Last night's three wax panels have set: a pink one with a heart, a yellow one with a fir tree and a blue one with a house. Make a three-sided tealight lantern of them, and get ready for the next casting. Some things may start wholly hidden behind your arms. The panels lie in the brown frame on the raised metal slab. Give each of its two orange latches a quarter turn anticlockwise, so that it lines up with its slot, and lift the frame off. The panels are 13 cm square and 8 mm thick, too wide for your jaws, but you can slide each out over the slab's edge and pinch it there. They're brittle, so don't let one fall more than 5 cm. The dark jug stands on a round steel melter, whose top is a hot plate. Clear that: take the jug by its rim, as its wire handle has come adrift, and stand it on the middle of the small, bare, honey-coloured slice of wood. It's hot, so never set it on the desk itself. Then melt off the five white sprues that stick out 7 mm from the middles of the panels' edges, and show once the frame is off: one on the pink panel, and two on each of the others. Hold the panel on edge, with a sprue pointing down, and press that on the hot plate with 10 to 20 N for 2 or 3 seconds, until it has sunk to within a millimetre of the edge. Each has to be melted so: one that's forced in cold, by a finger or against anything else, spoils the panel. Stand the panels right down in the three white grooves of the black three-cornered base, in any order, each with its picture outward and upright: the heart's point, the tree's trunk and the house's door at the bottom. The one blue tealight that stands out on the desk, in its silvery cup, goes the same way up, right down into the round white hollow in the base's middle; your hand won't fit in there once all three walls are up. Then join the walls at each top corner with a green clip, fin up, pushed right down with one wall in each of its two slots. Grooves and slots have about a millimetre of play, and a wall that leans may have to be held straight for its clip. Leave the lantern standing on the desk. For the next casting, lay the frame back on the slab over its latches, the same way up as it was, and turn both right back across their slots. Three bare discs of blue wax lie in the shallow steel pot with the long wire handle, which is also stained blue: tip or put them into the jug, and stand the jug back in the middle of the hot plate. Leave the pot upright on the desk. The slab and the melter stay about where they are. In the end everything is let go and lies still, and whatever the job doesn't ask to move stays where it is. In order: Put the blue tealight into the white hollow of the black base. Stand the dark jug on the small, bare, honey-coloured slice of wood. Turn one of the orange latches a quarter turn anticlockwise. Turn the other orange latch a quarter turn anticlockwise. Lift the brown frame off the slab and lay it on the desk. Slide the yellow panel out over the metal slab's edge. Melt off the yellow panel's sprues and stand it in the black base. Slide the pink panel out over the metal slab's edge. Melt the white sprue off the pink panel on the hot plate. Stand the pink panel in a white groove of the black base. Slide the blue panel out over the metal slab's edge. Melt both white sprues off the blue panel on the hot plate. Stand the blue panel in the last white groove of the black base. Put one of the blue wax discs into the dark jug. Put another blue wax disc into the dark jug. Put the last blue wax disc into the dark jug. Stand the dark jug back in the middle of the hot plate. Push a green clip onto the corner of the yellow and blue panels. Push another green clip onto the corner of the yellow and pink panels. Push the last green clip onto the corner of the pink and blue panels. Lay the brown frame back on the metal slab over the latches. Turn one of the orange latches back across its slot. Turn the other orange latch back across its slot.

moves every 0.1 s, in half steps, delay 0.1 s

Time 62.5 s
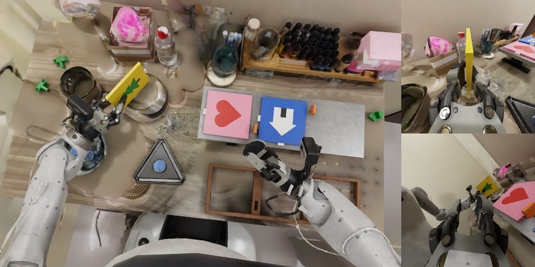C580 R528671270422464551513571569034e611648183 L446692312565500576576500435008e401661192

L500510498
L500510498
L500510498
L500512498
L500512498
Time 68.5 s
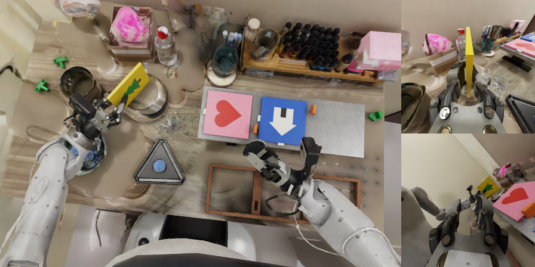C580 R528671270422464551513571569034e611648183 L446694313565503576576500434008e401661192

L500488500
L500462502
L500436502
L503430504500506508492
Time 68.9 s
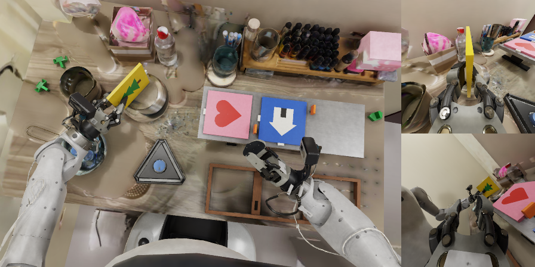C580 R528671270422464551513571569034e611648183 L446692312565506575576499434008e400660191

L505442505495510517492
L505454507488516533492
L509464506482522544492
L512462510481526550492
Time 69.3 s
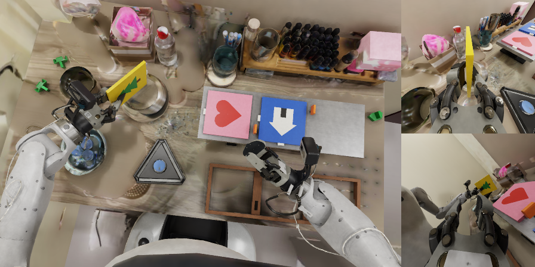C580 R528671270422464551513571569034e611648183 L446687312568527568569506428008e393656193

L514462512479526553492
L518462509477528553492e435436608
L520464508477528553492e448430624
L518468509478530555492
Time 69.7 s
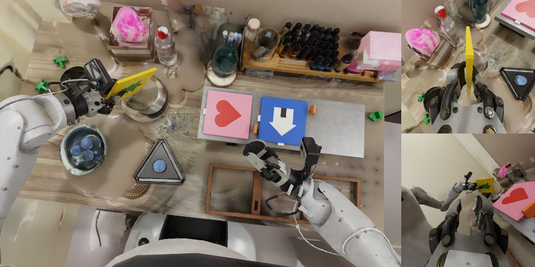C580 R528671270422464551513571569034e611648183 L447685313560565546551513415008e382646210

L518468511477530553492
L515466515475528553492
L519466517475528553492
L523466516477528551492e542404639
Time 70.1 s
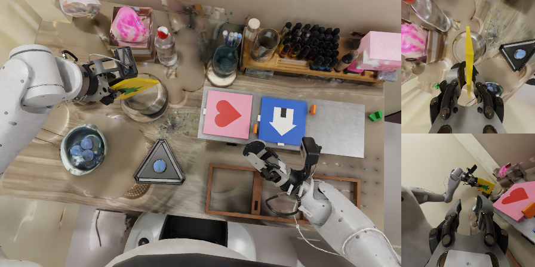C580 R528671270422464551513571569034e611648183 L447683313532593519528510405008e383636236

L525468514477528551492e536338638
L500484512481522548492e537338611
L490494512484516544492e549366588
L488518514491510530492e541418553
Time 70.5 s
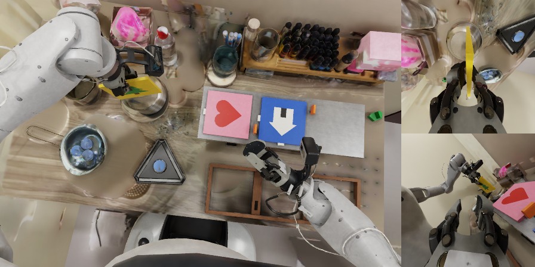C580 R528671270422464551513571569034e611648183 L451681313506600501511500401008e391619257

L496536511498504513492
L502528500
L507508497
L508496500
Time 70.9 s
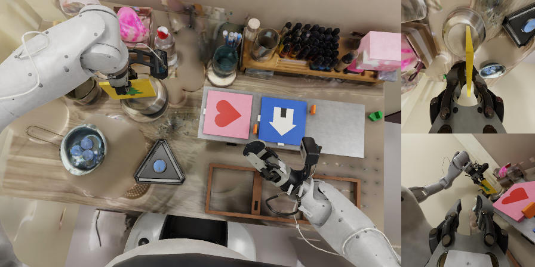C580 R528671270422464551513571569034e611648183 L449686315496600498509499400008e396611263

L508496500
L506496501
L506496501
L506496501
L506496499
L506496499
L506496499
L506496499
L506496499
L504496499
L504496499
L504496499
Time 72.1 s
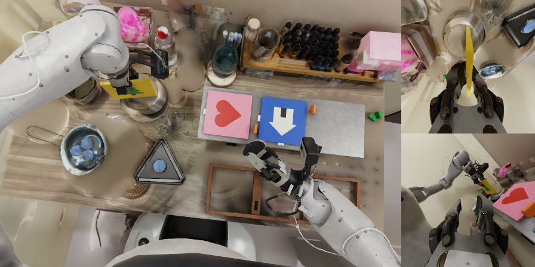C580 R528671270422464551513571569034e611648183 L450686315496600498508499400008e396611263

L504498499
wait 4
L500502500499500504492
L498508498498500509492
L500508498497500507492
L500506500e506472509
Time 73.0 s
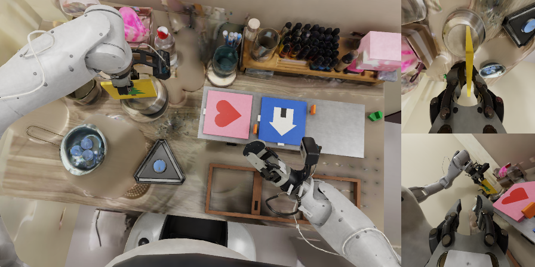C580 R528671270422464551513571569034e611648183 L450687314493600498508498400008e397611264

L498504500e503464507
L494504501
L494506501
L496506499
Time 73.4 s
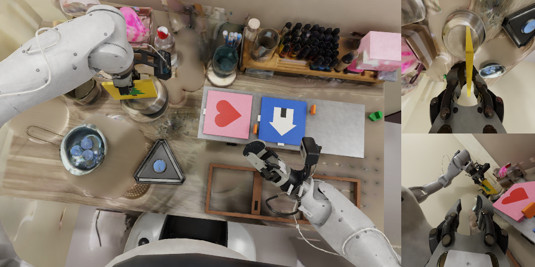C580 R528671270422464551513571569034e611648183 L451687315493600497508498400008e398606265

L496506499e503472506
L496506499e505464505
L494506499
L496506499
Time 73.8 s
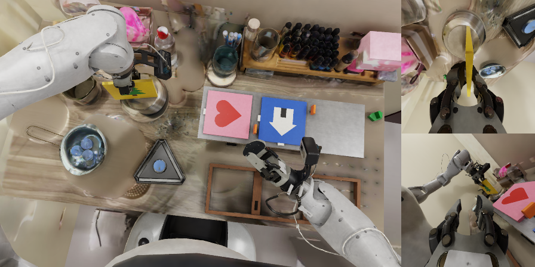C580 R528671270422464551513571569034e611648183 L451687315493600498508498400008e399603266

L496508499
L495508497e505480503
L495508497e505476503
L493508497
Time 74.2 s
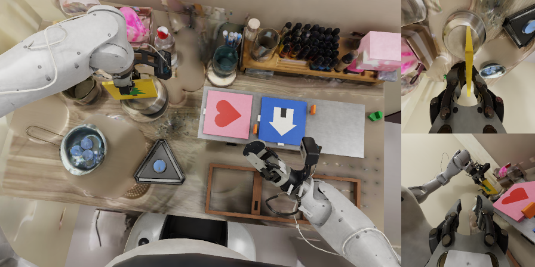C580 R528671270422464551513571569034e611648183 L451688315493600498508498400008e399601267

L495508497
L495508497
L495508497
L495508497e505482503
L495508497e507480503
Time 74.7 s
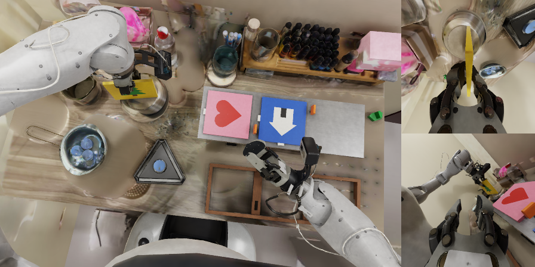C580 R528671270422464551513571569034e611648183 L451688315493600498508498400008e400599267

L495508497
L495508497
L495508497
L495508497
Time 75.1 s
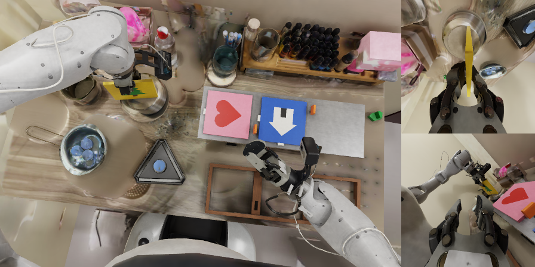C580 R528671270422464551513571569034e611648183 L451688315493600498508498400008e401597267

L495508497
L495508497e502488502
L495508497e504486501
L495508497
L495508497
L495506497
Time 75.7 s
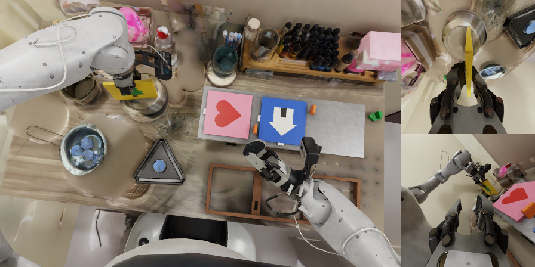C580 R528671270422464551513571569034e611648183 L451689315493600498508498400008e402595268

L495506495
L495506495
L495506497
L495506497
L495506495
L495506495
L495506497
L495506497
L495506495
L495506495
L495506497
L495506497
L495506495
L495506495
L495506497
L495506497
L495506495
L495506495
L495506497
L495506495500500498492
L493506495
L495506495
L495506495
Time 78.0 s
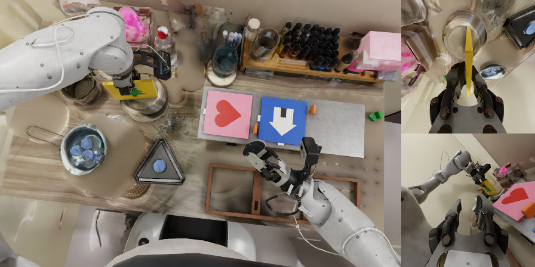C580 R528671270422464551513571569034e611648183 L451689315494600498508499400008e401595267

L493506495498500498492
L493506495
L493506495
L495504495
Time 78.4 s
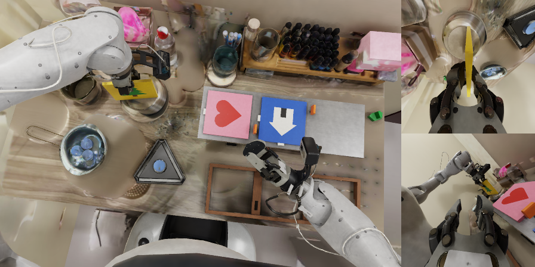C580 R528671270422464551513571569034e611648183 L451689315496600498508498400008e401595267

L495500495
L495498497
L495496497
L498494498
L498492500
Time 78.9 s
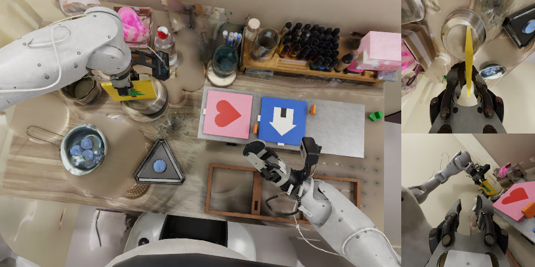C580 R528671270422464551513571569034e611648183 L450689315495600497508498400008e400595267

L500468498
L501446494
L510450478502502500492
L515468461e487468486
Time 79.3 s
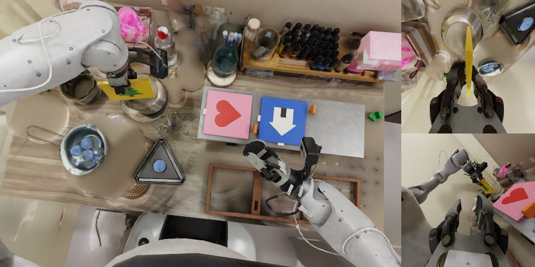C580 R528671270422464551513571569034e611648183 L450683313494600497509497400008e399592266

L524496424500506502492e485478487
L528512399501508504492
L534522378499510504492
L534522378499510504492
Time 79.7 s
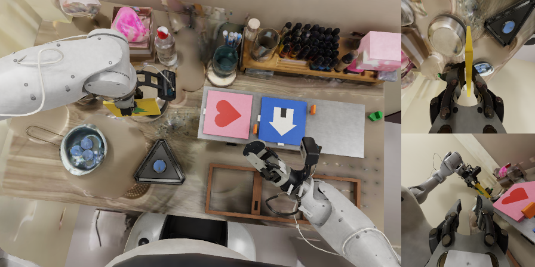C580 R528671270422464551513571569034e611648183 L455682297493600498506498400008e396589264

L534522376499510504492
L533524374499510504492
L535524373499510504492
L533524374497510505492
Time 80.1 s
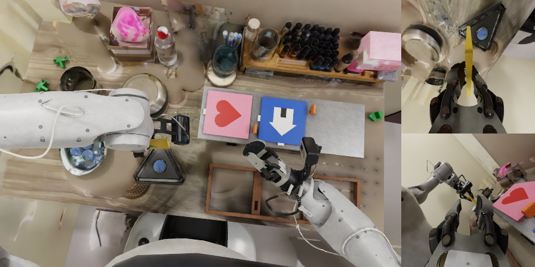C580 R528671270422464551513571569034e611648183 L462687272490600499502499400008e398591265

L527530393497510505492
L521534415498508502492
L513544451
L505550475e534516516
